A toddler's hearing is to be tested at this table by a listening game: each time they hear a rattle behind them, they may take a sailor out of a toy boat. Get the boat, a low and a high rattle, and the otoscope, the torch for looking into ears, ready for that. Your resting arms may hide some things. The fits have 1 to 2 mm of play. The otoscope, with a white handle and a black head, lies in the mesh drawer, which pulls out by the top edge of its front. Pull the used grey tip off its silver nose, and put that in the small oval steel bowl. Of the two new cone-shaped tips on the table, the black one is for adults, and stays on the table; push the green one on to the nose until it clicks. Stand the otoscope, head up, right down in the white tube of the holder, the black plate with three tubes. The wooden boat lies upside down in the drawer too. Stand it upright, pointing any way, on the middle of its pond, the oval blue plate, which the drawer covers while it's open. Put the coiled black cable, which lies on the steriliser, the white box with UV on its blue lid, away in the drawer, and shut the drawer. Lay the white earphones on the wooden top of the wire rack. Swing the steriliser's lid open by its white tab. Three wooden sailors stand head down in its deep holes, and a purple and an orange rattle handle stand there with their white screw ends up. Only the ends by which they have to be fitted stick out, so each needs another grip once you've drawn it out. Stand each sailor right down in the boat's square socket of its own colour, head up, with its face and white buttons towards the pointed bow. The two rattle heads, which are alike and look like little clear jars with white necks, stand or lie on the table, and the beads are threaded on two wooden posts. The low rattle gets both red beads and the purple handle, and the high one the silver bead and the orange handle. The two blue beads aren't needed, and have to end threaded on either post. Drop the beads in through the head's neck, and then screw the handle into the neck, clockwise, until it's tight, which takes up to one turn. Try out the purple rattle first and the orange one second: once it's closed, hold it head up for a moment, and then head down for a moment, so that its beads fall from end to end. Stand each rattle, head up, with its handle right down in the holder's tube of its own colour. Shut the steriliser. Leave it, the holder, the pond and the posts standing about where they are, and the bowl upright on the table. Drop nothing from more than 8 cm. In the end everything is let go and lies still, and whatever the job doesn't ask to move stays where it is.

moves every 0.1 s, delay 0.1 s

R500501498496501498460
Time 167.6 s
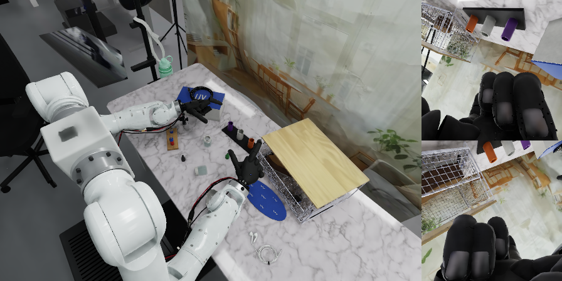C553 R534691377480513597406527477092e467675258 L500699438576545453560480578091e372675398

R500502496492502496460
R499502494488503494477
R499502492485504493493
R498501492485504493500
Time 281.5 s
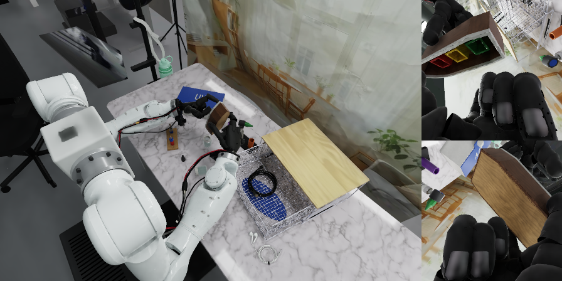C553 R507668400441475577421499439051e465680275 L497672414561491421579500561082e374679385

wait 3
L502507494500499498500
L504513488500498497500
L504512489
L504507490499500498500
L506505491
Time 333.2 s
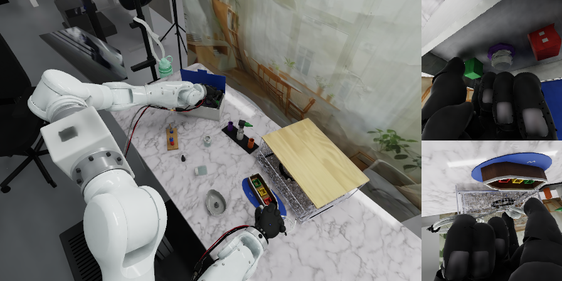C553 R551701330491557582404517478023e468653231 L506720483540591489526500596031e402657425

R527464541501498498500e536509516
R524473538501500500500e533511519
R522481533501502500500
R521486531501503502500
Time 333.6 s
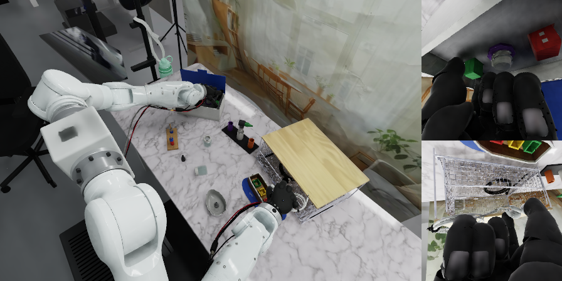C553 R560690344492556582404517479023e479657237 L506720483540591489526500596031e402657425

R513491521
R514492521501502501500
R519496525500505503500
R522492531500505503500
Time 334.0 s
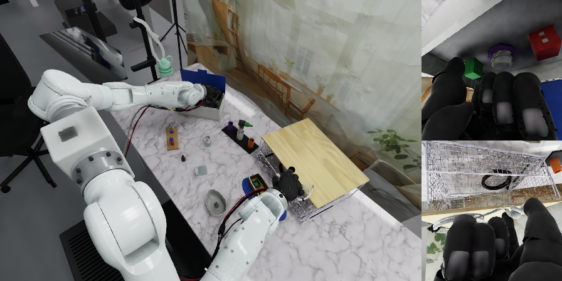C553 R566688353494556582402513484022e486661246 L506720483540591489526500596031e402657425

R514493522500503502500
R515493522501503502500
R519495526500505503500
R522492531500505503500
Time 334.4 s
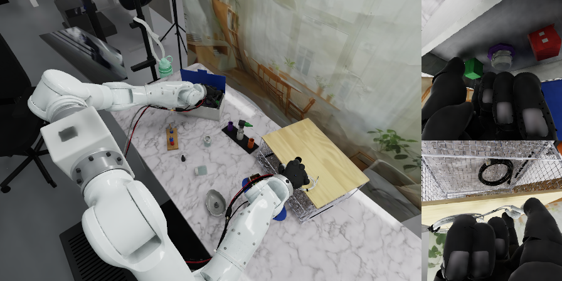C553 R573686363496556582401508490022e492665257 L506720483540591489526500596031e402657425

R514493522501503502500
R515494521501503502500
R518496525499505503500
R519493527500505503500
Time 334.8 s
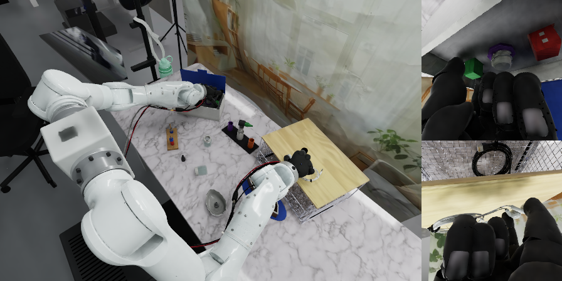C553 R580685372499557582400504496022e498666268 L506720483540591489526500596031e402657425

R512494519
R509502513500502501500
R508508512
R507509512500501501500
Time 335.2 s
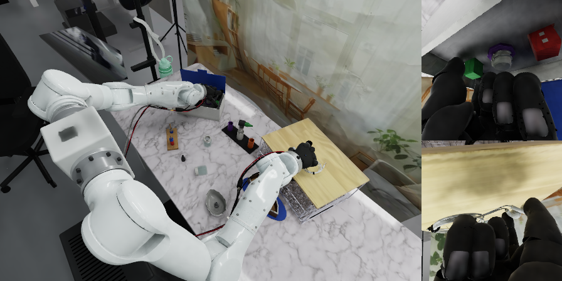C553 R584685378501556583400502500022e501666276 L506720483540591489526500596031e402657425

R505505507
R502505504
R501506502
R500507502
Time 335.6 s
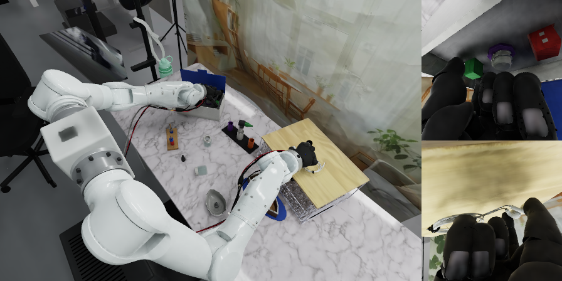C553 R585687380501556583400501500022e501666279 L506720483540591489526500596031e402657425

R500508501
R500509501
R500510501499500501500
R499506501
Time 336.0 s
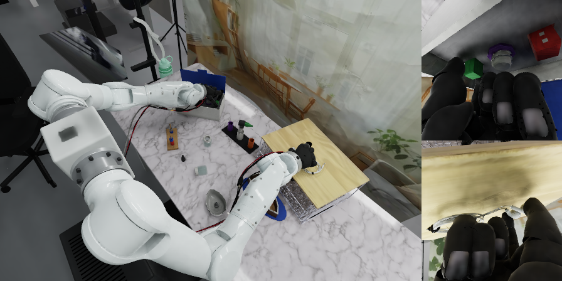C553 R585691380501556583400501501022e501667280 L506720483540591489526500596031e402657425

R499502501
hold
hold
hold
R500500501500500500528 L500500500500500500467
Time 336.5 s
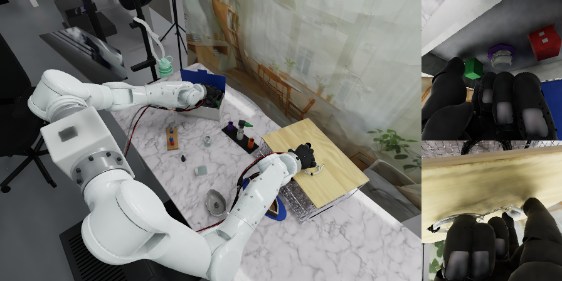C553 R585691380501557582400500501022e500667280 L506720483540591489526500596031e402657425

R500500501500500500528 L500500500500500500467
R500499501500500500512 L500500500500500500488
L500500500500500500488
L500500500500500500488
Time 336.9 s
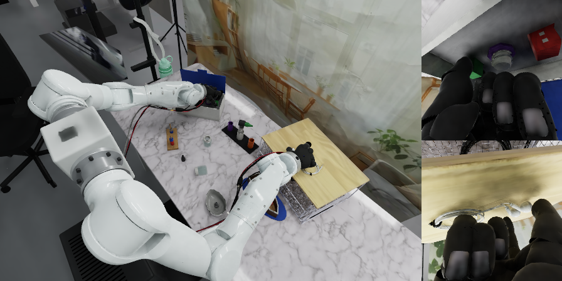C553 R585691380500557582400500500043e501666280 L506720483540591489526500596016e402657425

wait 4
R500487500
R500475500500500499500
R495470503503499502500 L500487500
R489475506504497508500 L500474500
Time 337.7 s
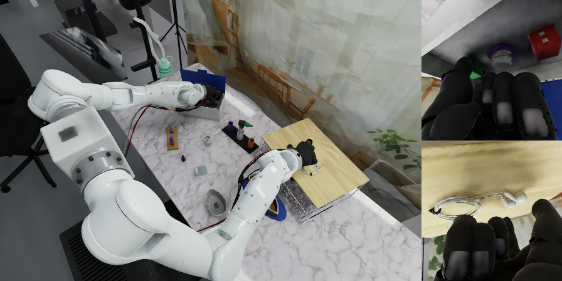C553 R584686381500556583400499500043e502666280 L506720483539591489526500596016e401657425

R483484508505495513500 L500464501
R481489508506495515500 L501460502
R480494508506495515500 L500459499501502498490
R481494509506495514500 L500459496502504497490
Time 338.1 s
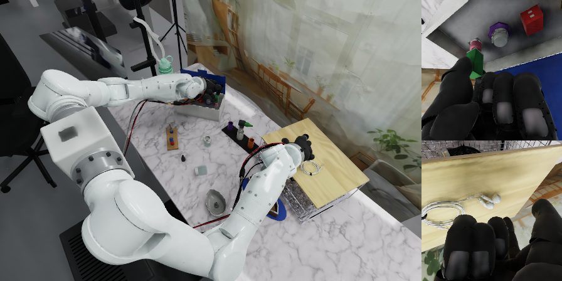C553 R575681384481548586403476492043e503665280 L506705482540591488528500596016e397653429

R488495506504496509500 L499471498502503497490
R487495506504496511500 L498480490503507494490
R481496508505495515500 L496483481504513491490
R479495509506494516500 L493486476504516491490
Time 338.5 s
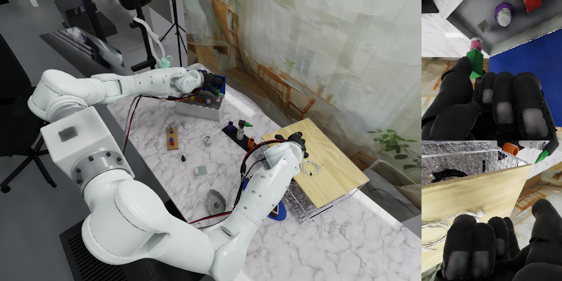C553 R567679387466538586410460483043e503664282 L506695476546588487539493592016e389651431

R480495509506494517500 L493486477505515491490
R480495509506494517500 L494485477505515490490
R480495509506495516500 L494486476504515490490
R479496509506495516500 L493486478504515491490
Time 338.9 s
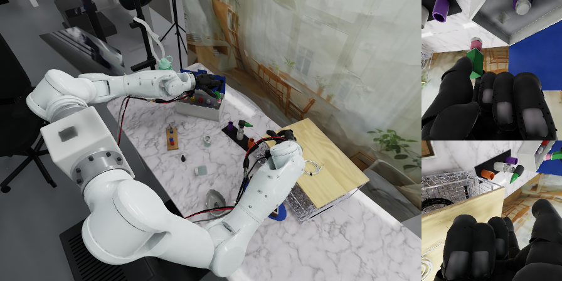C553 R558677391451521585425441471043e503665286 L505689466555581481557480579016e379650431

R479496509506494517500 L494486477505515491490
R480496509506494517500 L494485478505515490490
R480496510506495517500 L494485477505516490490
R479496510506495517500 L494486478505515491490
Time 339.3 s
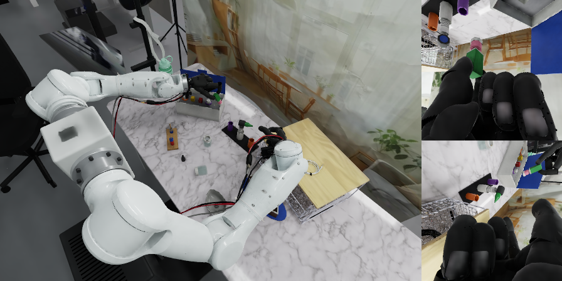C553 R548676395441501581445427460043e503665290 L504682455561574473570465562016e372648430

R478497510506494517500 L495485478505515491490
R479497509506494517500 L496485477504515490490
R479497509506494517500 L496486478504515490490
R479497510506494517500 L495487478505515491490
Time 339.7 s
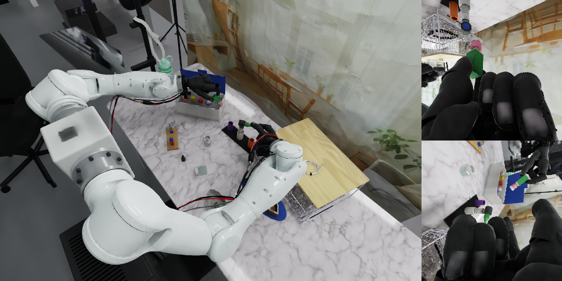C553 R539675398436482575466420451043e501666294 L503676445564568464576452544016e370647431

R479497510506495517500 L496486479505515491490
R479497510506495517500 L497484479505515490490
R478497509506494517500 L498484478505515490490
R478497510505494517500 L498484476504515490490
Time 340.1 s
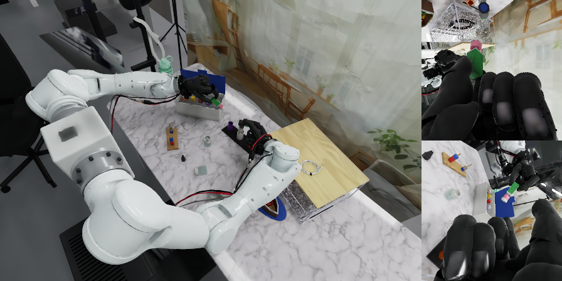C553 R529673402438457566494419442043e498667300 L501670434563562453576438520016e372647431

R479497510506494517500 L498483477504515490490e512507498
R479497510506494517500 L499484477504515490490
R480498509505495516500 L500483480504514490490
R488498506503497510500 L500488488502509493490
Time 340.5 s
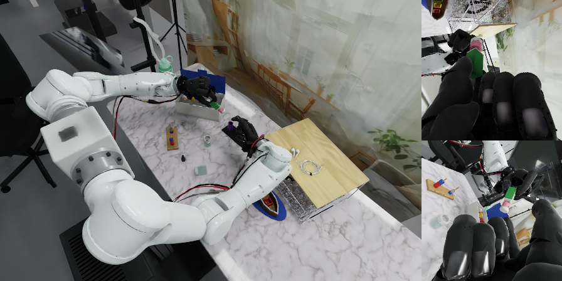C553 R519672406445439557518425437043e496667305 L500664424559557443568427499016e377649431

R493499503502498507500 L501490490502507495490
R494499502502498506500 L500492488503508495490
R494499503502499505500 L500490489502507495490
R496499503502499504500e502499498 L500492492501506496490
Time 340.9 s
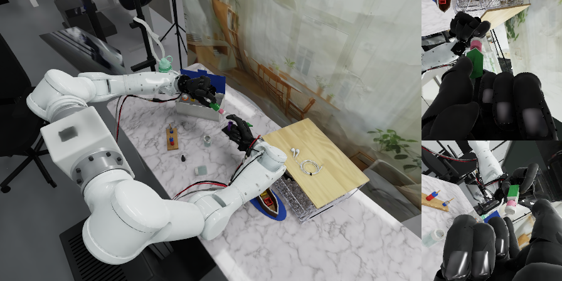C553 R516671408449433554526428436043e495667308 L500661419557554438563423489016e381650431

R497499501501499503500e504499496 L500494494501504497490
R499503500 L501495495501503497490
L500495495501503497490
L500495495501504497490
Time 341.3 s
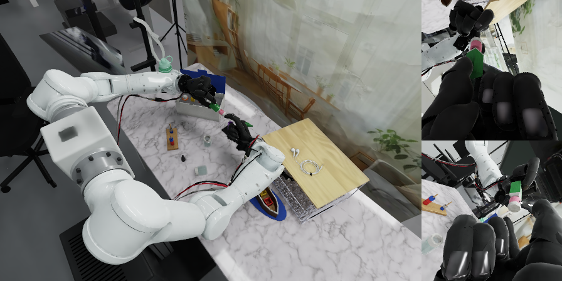C553 R515671408450431553529429436043e495667307 L500659416555553436559420485016e383650432

L500495494502504497490
L500495495501503498490e505494505
L500496497e503494504
hold
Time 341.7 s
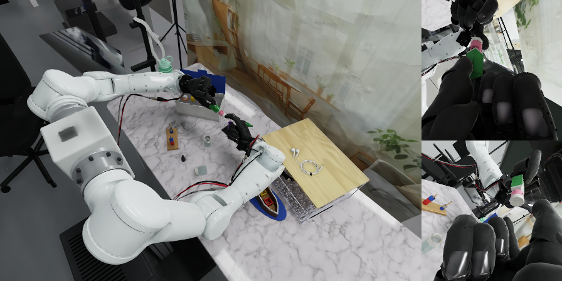C553 R516671408450431553529429436043e495666307 L499658414554552434556419482016e385649432

L500499502
L500499502
L500498502
hold
hold
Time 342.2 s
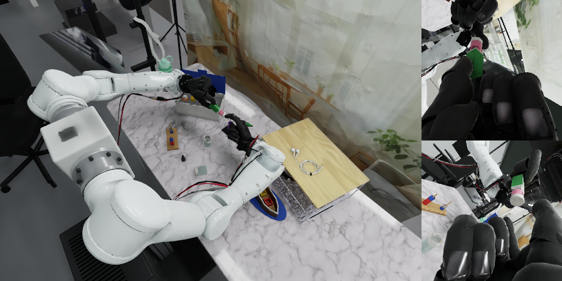C553 R516671408450431553529429435043e495667307 L499658414554552434556419481016e385649432

hold
hold
R499500498502504497489 L500500500497499503490
R499500496504507493489 L501500501494498506490
R498500492506509490500 L500502500490498509490
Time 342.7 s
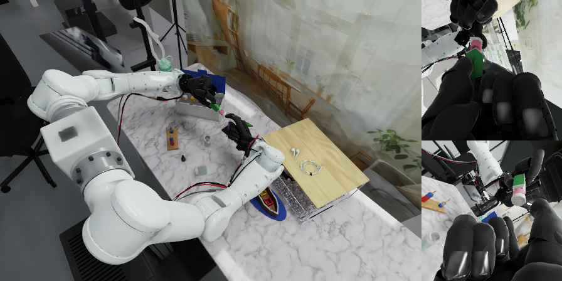C553 R516671408449432553522430432035e492669305 L500657415553551433559421486016e384649432

R498500490507511488500 L499502500487497512490
R497500489508512488500 L499503500487497513490
R496501490508512488500 L499503500487497512490
R496500491507512487500 L499503499487496512490
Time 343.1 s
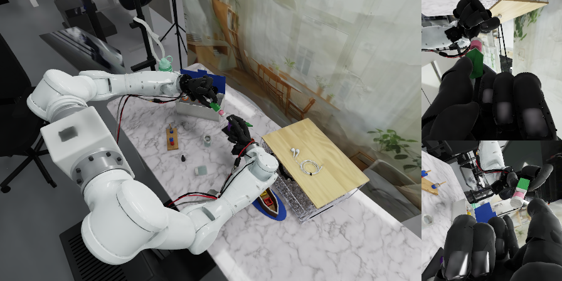C553 R516670404447435555497437423035e484675298 L500657416549545425572430505016e380648432

R496500491507513487500 L499503499487496513490e489491504
R496499492508513488500 L499504499487497513490e491489505
R496500492508512488500 L499503499487497513490
R496500493507512488500 L500502499487497513490
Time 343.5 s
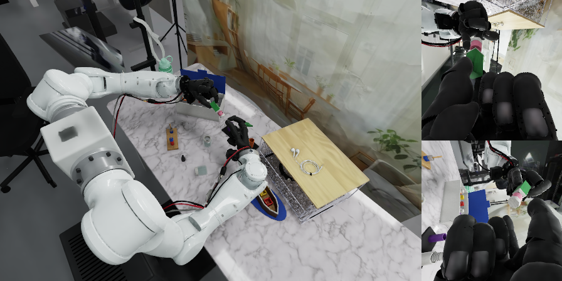C553 R515670402445439557474448419035e475678293 L501658416547538420581445521016e377645433

R496500494507513488500 L499502499487497512490
R495499495508513489500 L499502499487497512490
R495499495508513489500 L499503499487497513490
R496499496507513489500 L500503499487497513490
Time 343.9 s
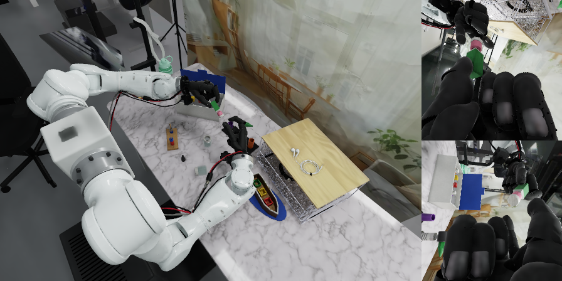C553 R514669399446442561448467422035e464680290 L501658417545528415588469537016e373642434

R496499497507513489500 L500502499487497512490
R495498498508513489500 L499501499487497512490
R494499498508513489500 L499501500487497513490
R494499499507512489500 L500500500488497512490
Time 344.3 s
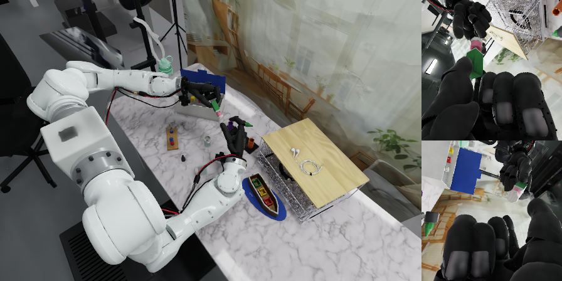C553 R513668398448444565429487431035e455681290 L501658417546518413589494545016e371640435

R495498500507512489500 L500500500488496512490
R495499501508513490500 L500500499487496512490
R495500501508513490500 L500499499487497512490
R495500500508513490500e491498505 L500499500487497512490
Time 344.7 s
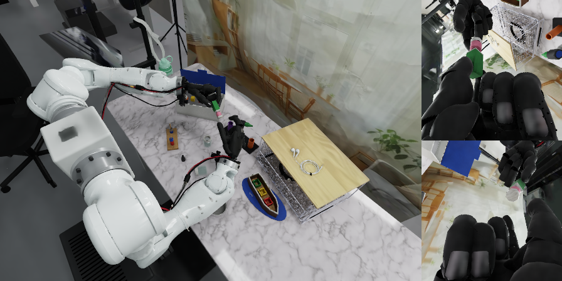C553 R511666398451445567416508446035e449680293 L501659417549508413585520549016e369638435

R497499499508513490500e495499503 L501499501487497511490
R494500501507512489500 L501499500487497511490e498501499
R495499502507512490500 L501498500487496512490
R498498501506511492500e503500505 L500499500487496512490
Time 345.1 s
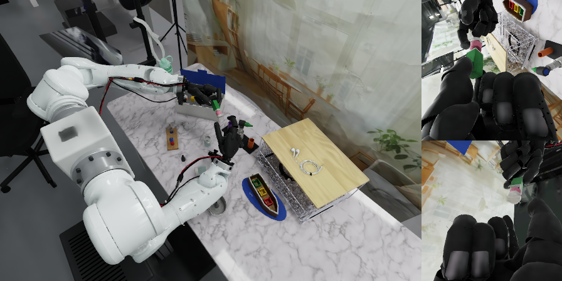C553 R510665398454444570411526462035e446679295 L502659418553500415577541548016e368637435

R500499500505509494500e510502498 L500499499487497511490
R497501502502503496500 L501498501490497509490
R498501502 L501498500492498507490
Re508502493 L501498500496499503490
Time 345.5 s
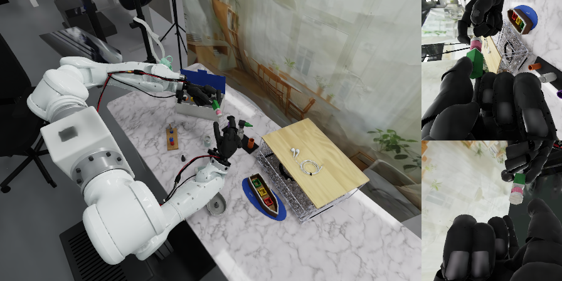C553 R510665398458443570410534473035e448679296 L502659419558493419566562542016e368636435

Re508502492
R498500502
hold
hold
